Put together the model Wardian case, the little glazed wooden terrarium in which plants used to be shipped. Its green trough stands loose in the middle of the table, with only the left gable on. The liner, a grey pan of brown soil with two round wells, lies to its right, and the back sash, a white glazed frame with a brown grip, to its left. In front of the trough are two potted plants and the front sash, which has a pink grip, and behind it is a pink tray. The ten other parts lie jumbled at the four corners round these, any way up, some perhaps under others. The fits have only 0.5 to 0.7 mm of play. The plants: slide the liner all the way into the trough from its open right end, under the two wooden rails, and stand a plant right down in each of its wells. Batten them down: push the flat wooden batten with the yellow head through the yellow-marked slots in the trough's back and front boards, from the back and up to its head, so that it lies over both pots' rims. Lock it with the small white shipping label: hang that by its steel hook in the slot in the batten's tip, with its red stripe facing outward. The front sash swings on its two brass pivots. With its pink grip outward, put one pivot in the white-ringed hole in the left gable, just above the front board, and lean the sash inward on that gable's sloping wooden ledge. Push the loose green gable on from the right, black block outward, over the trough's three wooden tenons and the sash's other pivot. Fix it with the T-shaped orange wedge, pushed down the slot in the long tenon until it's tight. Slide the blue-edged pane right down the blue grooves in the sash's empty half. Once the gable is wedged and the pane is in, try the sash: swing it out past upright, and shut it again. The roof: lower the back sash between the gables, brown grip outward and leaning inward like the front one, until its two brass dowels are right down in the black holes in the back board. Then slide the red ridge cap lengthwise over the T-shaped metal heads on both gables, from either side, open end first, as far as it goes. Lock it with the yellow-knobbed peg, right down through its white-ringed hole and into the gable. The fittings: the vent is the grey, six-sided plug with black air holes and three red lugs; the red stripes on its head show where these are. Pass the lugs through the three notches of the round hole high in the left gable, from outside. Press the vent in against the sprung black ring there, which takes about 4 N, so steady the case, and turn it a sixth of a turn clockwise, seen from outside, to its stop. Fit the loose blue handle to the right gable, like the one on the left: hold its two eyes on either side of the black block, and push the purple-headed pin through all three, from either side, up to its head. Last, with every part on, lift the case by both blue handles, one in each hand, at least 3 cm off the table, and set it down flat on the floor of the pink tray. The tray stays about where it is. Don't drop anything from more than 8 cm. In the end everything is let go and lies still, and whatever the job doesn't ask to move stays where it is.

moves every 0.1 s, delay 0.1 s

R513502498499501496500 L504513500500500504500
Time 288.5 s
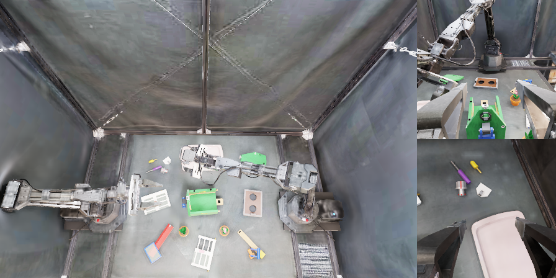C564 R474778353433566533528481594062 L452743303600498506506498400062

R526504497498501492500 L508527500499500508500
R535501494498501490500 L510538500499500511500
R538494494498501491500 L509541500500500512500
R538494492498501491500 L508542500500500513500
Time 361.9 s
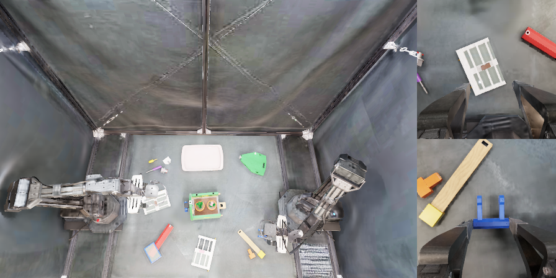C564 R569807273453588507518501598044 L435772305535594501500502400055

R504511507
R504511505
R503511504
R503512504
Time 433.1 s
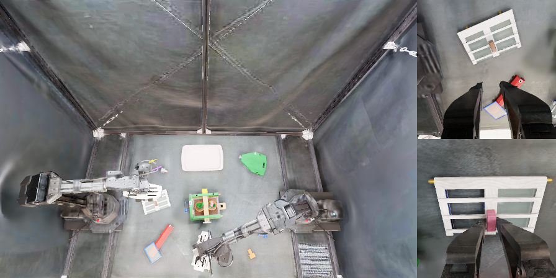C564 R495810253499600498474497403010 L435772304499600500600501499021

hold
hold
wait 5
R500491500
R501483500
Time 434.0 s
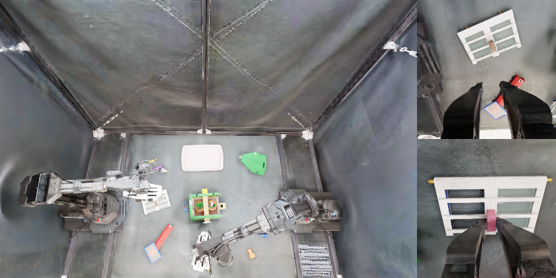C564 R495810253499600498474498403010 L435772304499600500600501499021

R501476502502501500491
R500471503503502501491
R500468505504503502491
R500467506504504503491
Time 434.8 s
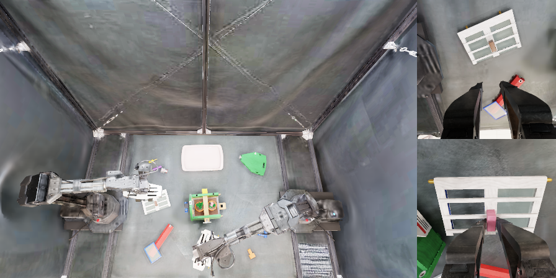C564 R498800258502599510464510407010 L435772304499600500600501499021

R505465515511509504491
R506465519513511505491
R506466520514512506491
R507467521515513507491
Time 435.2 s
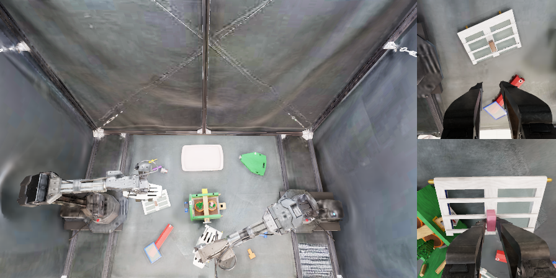C564 R500793263502597523452521415010 L435772304499600500600501499021

R507468521515513508491
R507468521515513508491
R508472521515512508491
R508473521515512509491
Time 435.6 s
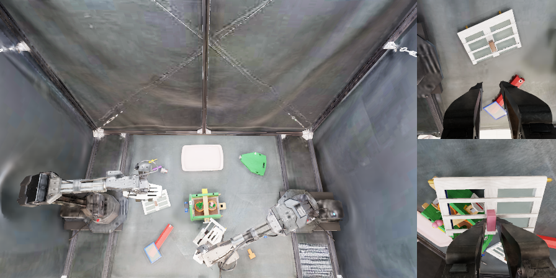C564 R502786270500592540436531429010 L435772304499600500600501499021

R508474521515512510491
R508475520515512510491
R508475519514512511491
R508476518514511512491
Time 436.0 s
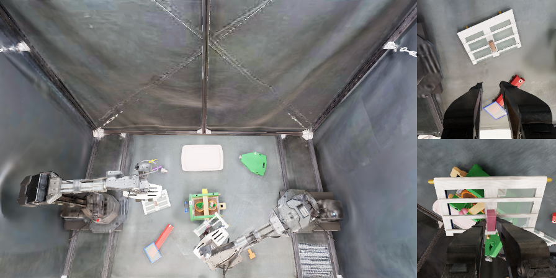C564 R504779277498582558420534450010 L435772304499600500600501499021

R508476517515510512491
R507477516515510513491
R507479516514510513491
R507480515514509514491
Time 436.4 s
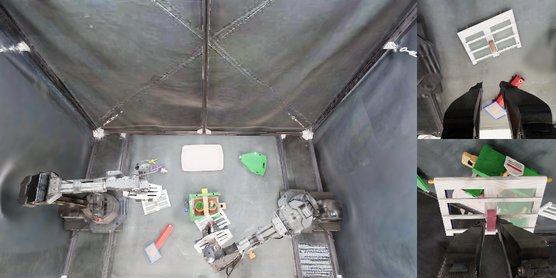C564 R506775282496570571410528467010 L435772304499600500600501499021

R507482515514509515491
R506484514514508515491
R505488513514507516491
R504491513514507516491
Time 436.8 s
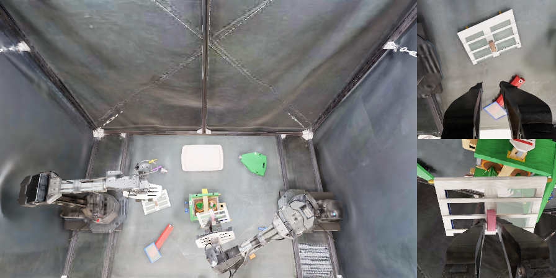C564 R507772287494557582403514482010 L435772304499600500600501499021

R500502514512505515491
R497511514511504513491
R496514511508502507491
R496513509506500503491
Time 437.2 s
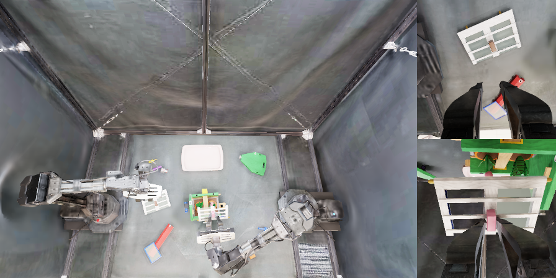C564 R507774289491547588401500490010 L435772304499600500600501499021

R496513509504500501491
R496512510503500501491
R497509509
R497507509
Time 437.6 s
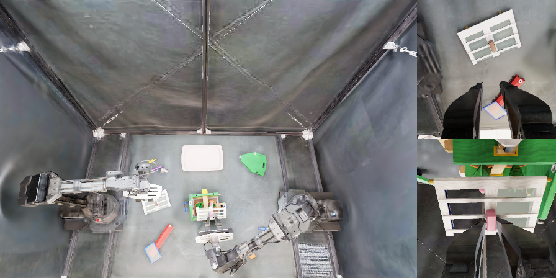C564 R505779290489545589401497489010 L435772304499600500600501499021

R498506509
R498507509
R497507509
R497507508
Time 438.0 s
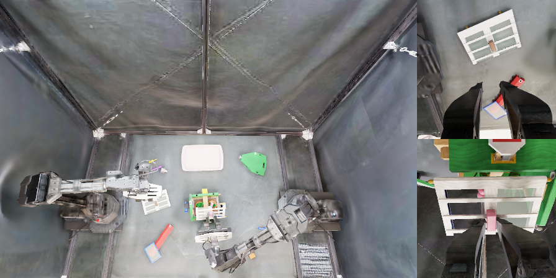C564 R505781291489545589401497489010 L435772304499600500600501499021

R498505508
R499502507
R499499507
R500499506
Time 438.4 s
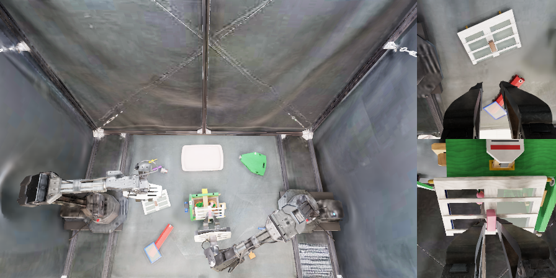C564 R504783292489545589401497489010 L435772304499600500600501499021

R500499506
R500499506
R500500505
R500499503
hold
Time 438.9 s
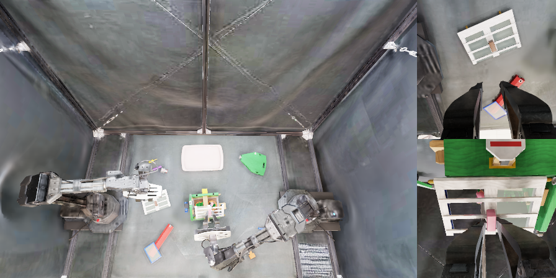C564 R504783293489544589401497490010 L435772304499600500600501499021

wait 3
R499500501
R498499502
R498499501
R498499501
hold
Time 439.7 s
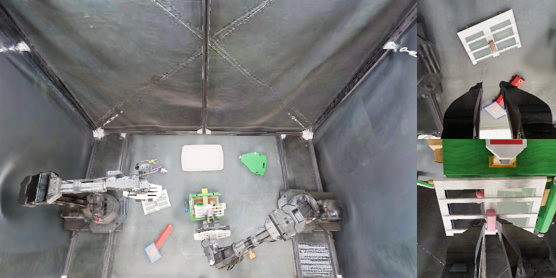C564 R503783294489543590401497490010 L435772304499600500600501499021

hold
hold
hold
hold
hold
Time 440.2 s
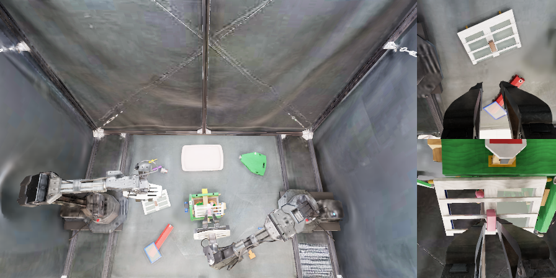C564 R503783294490543590401497490010 L435772304499600500600501499021

hold
R499500498500501501491
R497500497
R496501497
R495500499
R497500500
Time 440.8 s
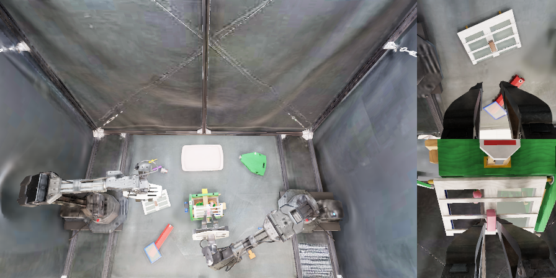C564 R502783293490543590401497490010 L435772304499600500600501499021

hold
hold
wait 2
R497500500
R494500500
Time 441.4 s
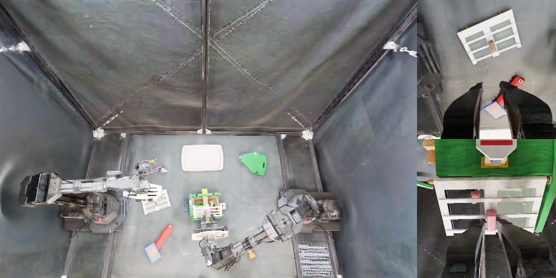C564 R501783293490543590400497491010 L435772304499600500600501499021

R495500500
R498500500
hold
hold
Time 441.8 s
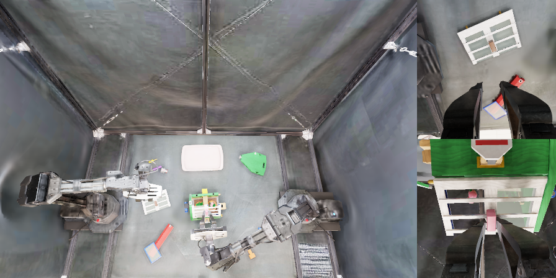C564 R500783293490543590400497491010 L435772304499600500600501499021

R499500500500500500514
R499500500500500501511
R500500500500500501508
hold
hold
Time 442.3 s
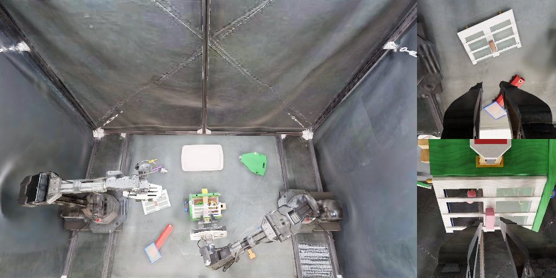C564 R500783293490543590401497491020 L435772304499600500600501499021

hold
R501496491
R502492482
R501481484499502498500
R500475488498504495500
